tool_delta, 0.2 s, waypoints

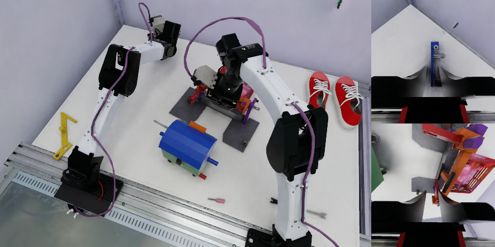R 145 674 502, -18 96 20, 31 -14 94, 36. L -122 781 887, -37 45 81, 91 1 41, 37. Camera 800, 1 85 53, 100 -1 0

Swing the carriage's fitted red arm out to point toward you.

R500486508500502494501 L507503504497499499499
